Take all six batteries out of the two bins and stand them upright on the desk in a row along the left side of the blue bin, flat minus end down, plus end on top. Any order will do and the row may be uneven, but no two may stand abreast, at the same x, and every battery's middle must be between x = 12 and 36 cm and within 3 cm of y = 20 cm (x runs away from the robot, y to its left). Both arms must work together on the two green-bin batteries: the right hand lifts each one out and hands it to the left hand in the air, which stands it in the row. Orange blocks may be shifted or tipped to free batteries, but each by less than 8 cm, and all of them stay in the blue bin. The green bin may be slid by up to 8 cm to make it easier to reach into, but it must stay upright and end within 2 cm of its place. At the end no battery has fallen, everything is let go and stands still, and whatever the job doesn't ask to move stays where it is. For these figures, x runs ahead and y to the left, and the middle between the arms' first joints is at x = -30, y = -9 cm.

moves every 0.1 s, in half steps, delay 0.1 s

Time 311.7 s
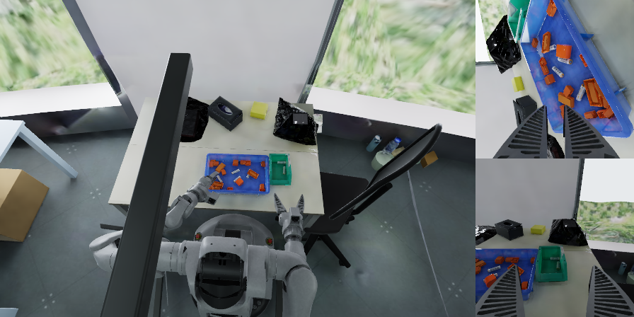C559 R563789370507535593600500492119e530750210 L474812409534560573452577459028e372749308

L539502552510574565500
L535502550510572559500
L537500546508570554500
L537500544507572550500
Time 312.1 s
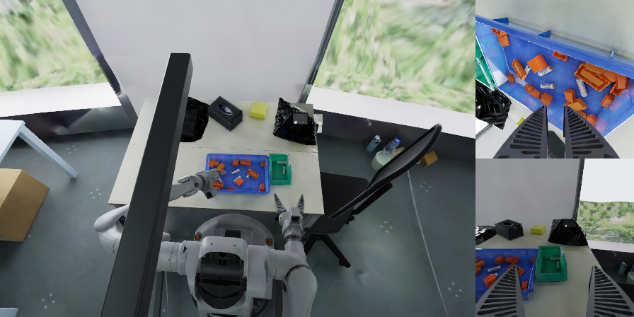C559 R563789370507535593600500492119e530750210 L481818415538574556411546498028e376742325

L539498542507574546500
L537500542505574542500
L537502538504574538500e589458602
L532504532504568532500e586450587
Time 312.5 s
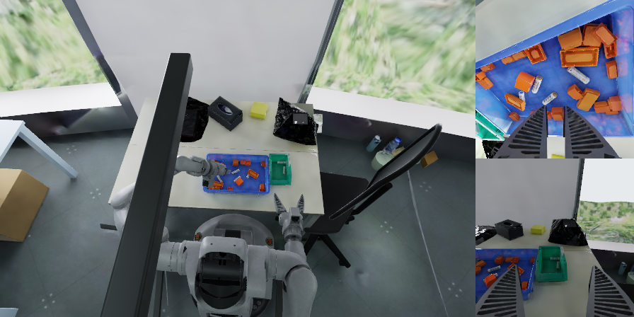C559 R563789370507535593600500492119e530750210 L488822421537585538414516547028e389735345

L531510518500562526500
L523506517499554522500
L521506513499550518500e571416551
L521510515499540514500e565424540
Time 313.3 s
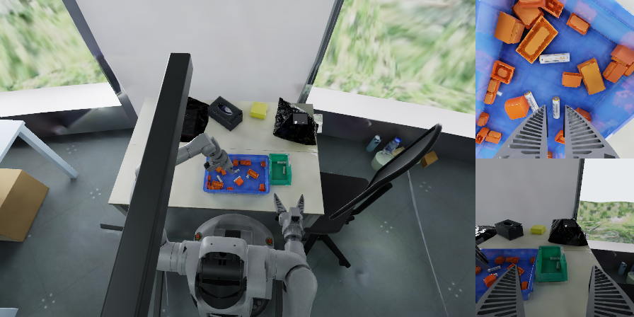C559 R563789370507535593600500492119e530750210 L495831425531594515456500590028e414717364

L502502504e508490503
Le506490504
L503492510
L504494506
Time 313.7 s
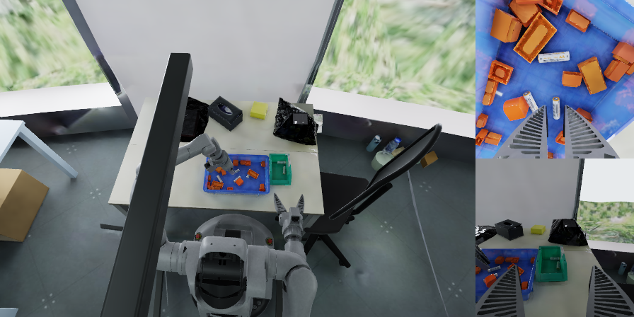C559 R563789370507535593600500492119e530750210 L495833425531594515457500590028e415716365

L504496504
hold
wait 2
L502504502
L504508504500496500500
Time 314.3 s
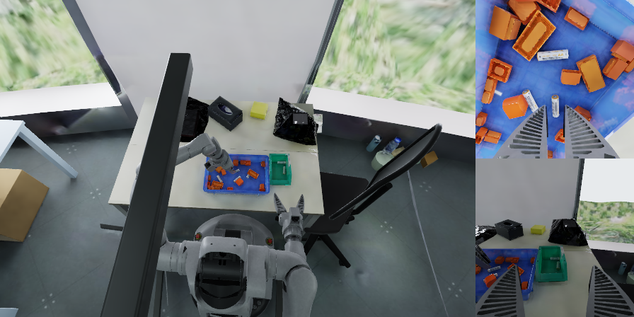C559 R563789370507535593600500492119e530750210 L496832426531594515457500590028e415716365

L504510502
L504512498498496500500
L504514498
L504514498498496502500e514496505
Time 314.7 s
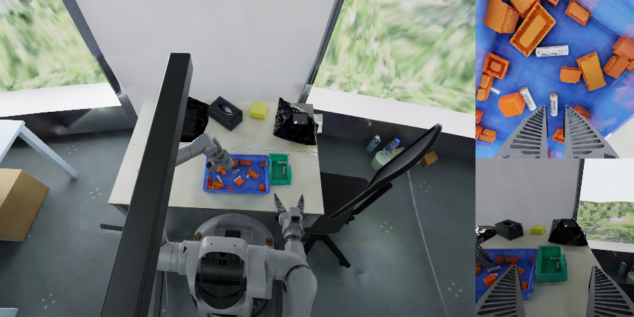C559 R563789370507535593600500492119e530750210 L497833427531594516455499589028e417716365

L502510498e512492503
L504504506
L504508504
L502512500
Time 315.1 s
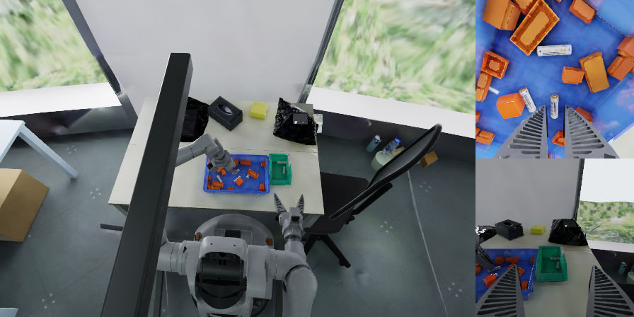C559 R563789370507535593600500492119e530750210 L498835427530594516453500588028e419716366

L500512498
L502512498
L502514498
L502514496
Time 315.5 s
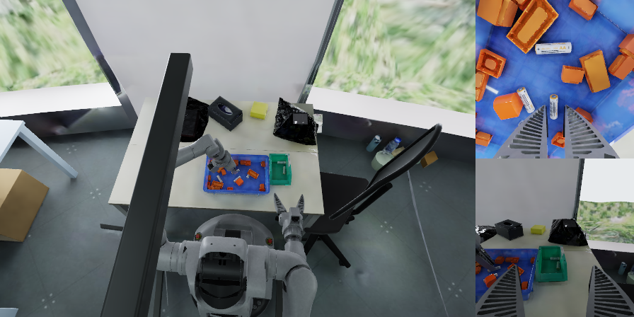C559 R563789370507535593600500492119e530750210 L498836428530594517453499588028e420717366

L502514496
L502514498
L500512496e508496501
L500512496e506496502
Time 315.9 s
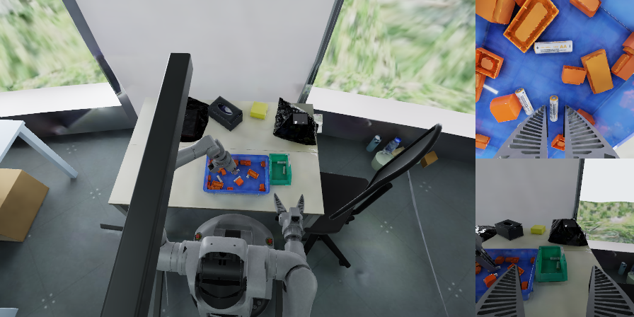C559 R563789370507535593600500492119e530750210 L498839428530594516453500588028e421718366

L500504504
L500508500
L498510500
L498512498
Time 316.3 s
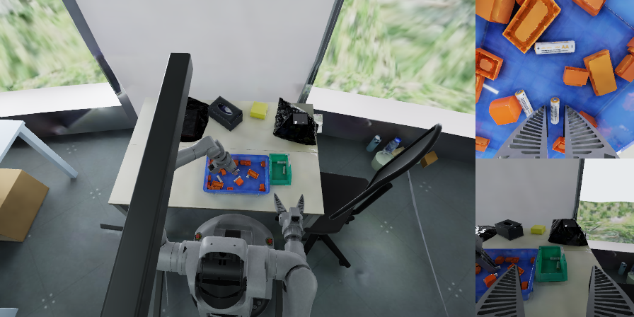C559 R563789370507535593600500492119e530750210 L499840428530594516453500588028e422717366

L500500500
L500500500
hold
L496502498
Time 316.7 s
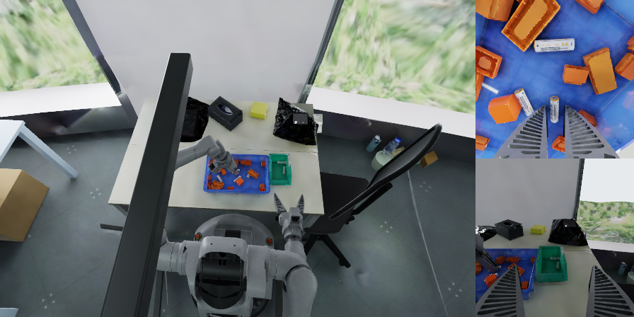C559 R563789370507535593600500492119e530750210 L500839428531594517453500588028e423717366

L496502496
L496504496
L496502498
hold
hold
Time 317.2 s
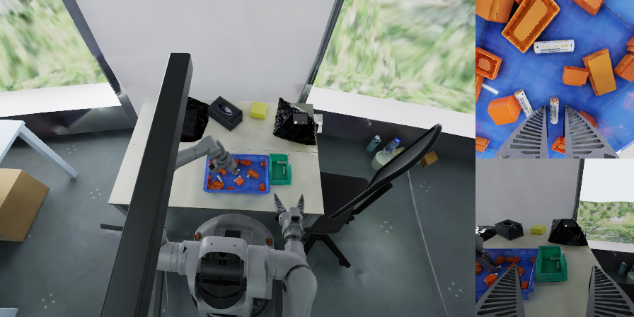C559 R563789370507535593600500492119e530750210 L499840428530594516453500588028e423717366

hold
L500502500500500498472
L500502500500500498472
L502500500500500500488
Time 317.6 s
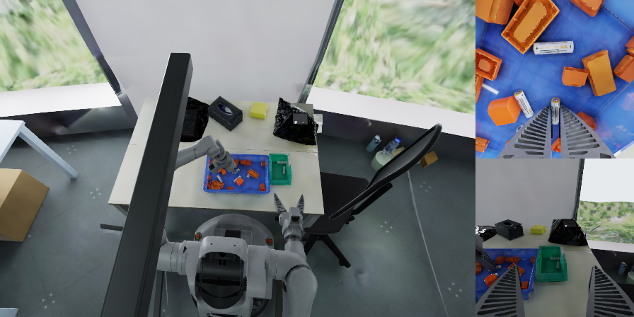C559 R563789370507535593600500492119e530750210 L499840428530594516453500588012e422717366

L504500498500500500488
L500500498500500500488
L500478500
L500456500
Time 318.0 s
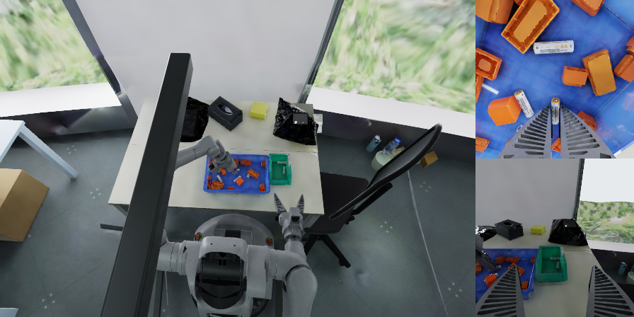C559 R563789370507535593600500492119e530750210 L499839428530594516453500588012e422717366

L500436506
L498432506
L500456506
L500482504
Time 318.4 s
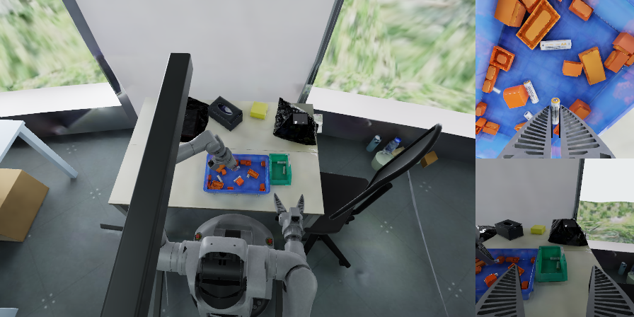C559 R563789370507535593600500492119e530750210 L499829428530594516453500588012e420712366

L500496502
L500496502
L500496502
L500496502
L502496502
hold
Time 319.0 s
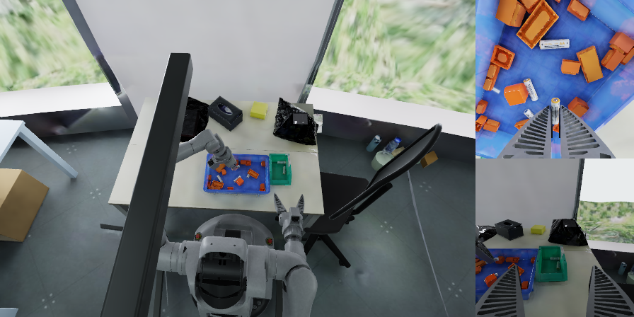C559 R563789370507535593600500492119e530750210 L499828428530594516453500588012e419711366

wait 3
L494476504497478488490
L489454509495456478490
L458456507488438473490
L444458502484430465490
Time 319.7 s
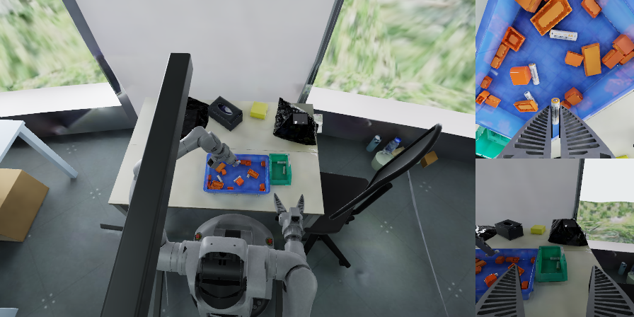C559 R563789370507535593600500492119e530750210 L500818430538590522436509576012e410714363

L422468507479424459490e381536432
L413474512475422458490e387526419
L397474525473418454490
L391488521469416448490
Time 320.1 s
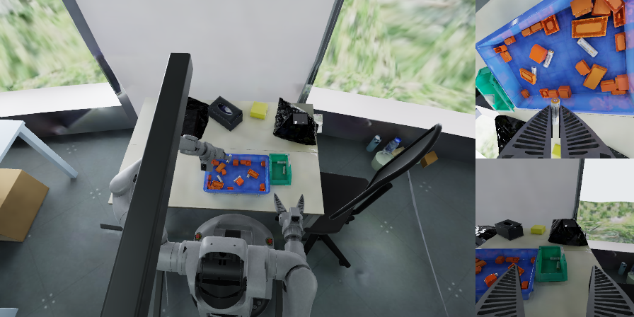C559 R563789370507535593600500492119e530750210 L488807432551580532415542530012e389720349

L387506517465420448490
L387514517465426448490
L393520521463430448490
L393526521461432448490
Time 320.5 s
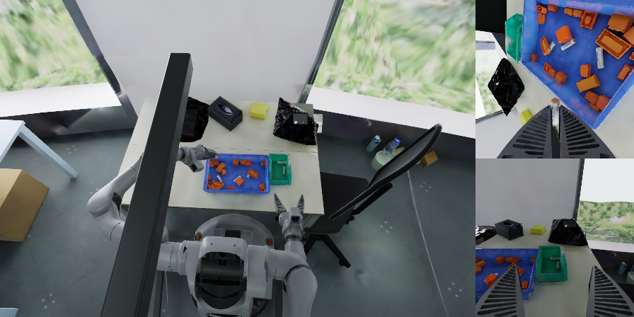C559 R563789370507535593600500492119e530750210 L470804436561567543438574473012e374723332

L395532525460434446490e479516451
L395538525458436445490e485524461
L401566514454440443490
L407566516456442441490
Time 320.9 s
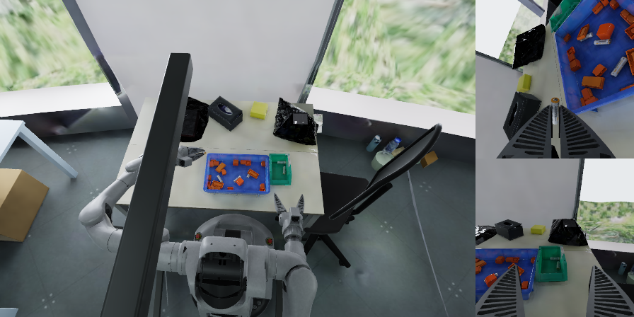C559 R563789370507535593600500492119e530750210 L451806442565554554494574433012e370725324

L415570518456446439490
L429580513454450437490
L447590509454452435490
L460598505456454433490e530592498
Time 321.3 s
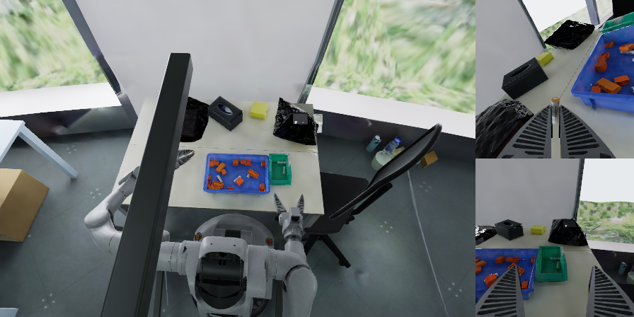C559 R563789370507535593600500492119e530750210 L435817447564542565552539424012e372734323

L478594495467468448490e532586496
L491596483474480466490
L499562490485490483490
L500536496494496494490
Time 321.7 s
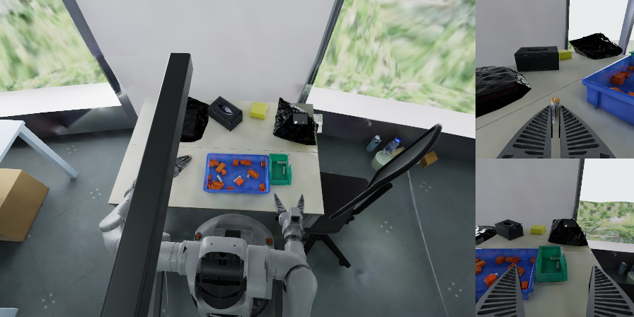C559 R563789370507535593600500492119e530750210 L431832448563534570574502432012e377748324

L500520498
L500510498
L500506498
L500506498
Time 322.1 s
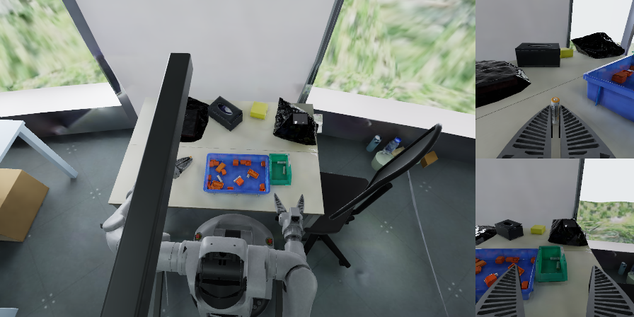C559 R563789370507535593600500492119e530750210 L431835448562535570575500433012e379751324

L500506498
L500506498
L500504498
hold
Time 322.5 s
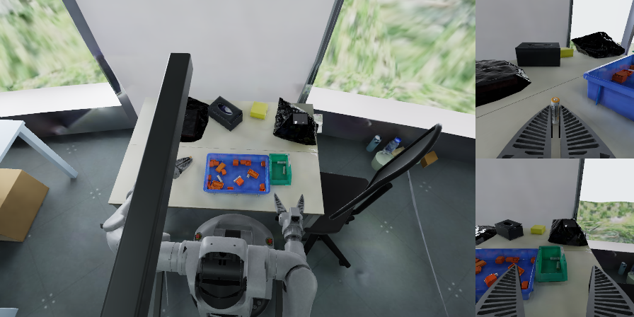C559 R563789370507535593600500492119e530750210 L431836448562535570575500433012e379751324

hold
R494498536509492481460 L500502498500500500519
R491496571516486463460 L500500498500500500519
R479490602517480449463 L489488487500500502516
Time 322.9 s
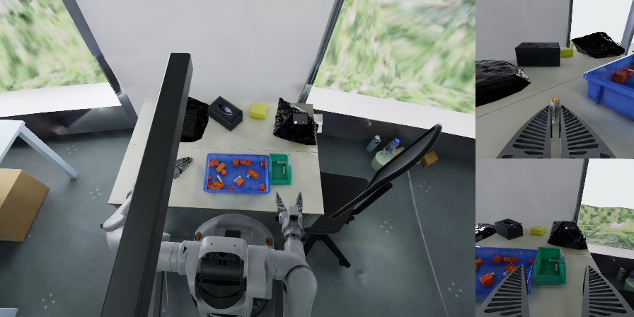C559 R563790375508531595599490495087e534755212 L431836448562535570575500433019e379750324

R474486618516478443486 L480474475498500504505
R474488622508478443495 L474466476495498512496
R478490622498480444500 L478464477489498519500
R481490613489482449500 L488458477484500531500
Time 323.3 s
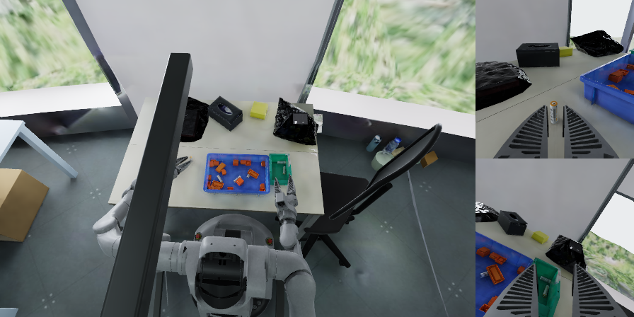C559 R559789397504523597588453508061e551774229 L428830444560540569575503433025e373742320

R487490605483484453500 L497454478481500539500
R496490592479486459500 L507448478481504543500
R503488584476488466500 L510452475481508543500
R511490575474488470500 L518452469479512545500e498470506
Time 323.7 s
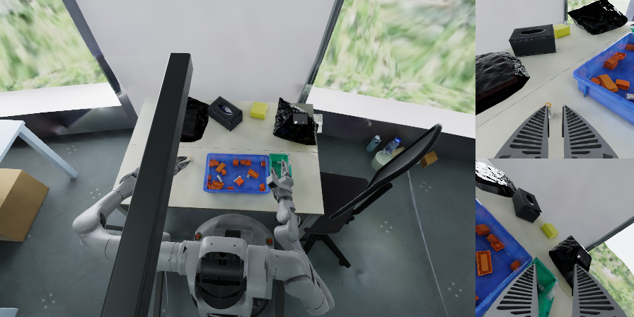C559 R555791415501538593568432528061e572785260 L429823438548563561571512431023e367724317

R521486571474490472500 L526450466477516546500e508500526
R528492562472490474500 L543470445473524546500
R538490562470488476500e559432642 L553460452475530546500
R545504549463484478500e552420625 L562450466483534539500
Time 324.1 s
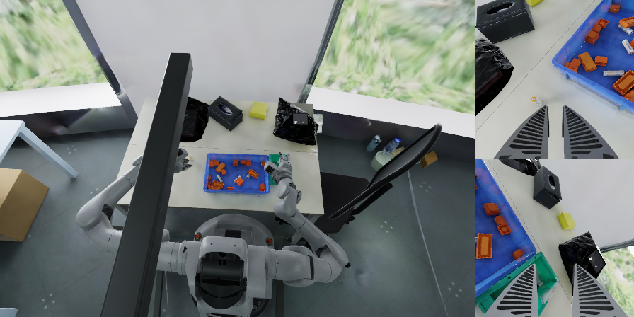C559 R556795426500559581551430550061e589777293 L434818428529587541554520418023e370721324

R549514537457482481500 L565444476486536535500
R558516524453482483500 L573452475488546535500
R559516514451480485500 L585452478490556535500
R553512507457480489500e527402576 L597460484494570534500
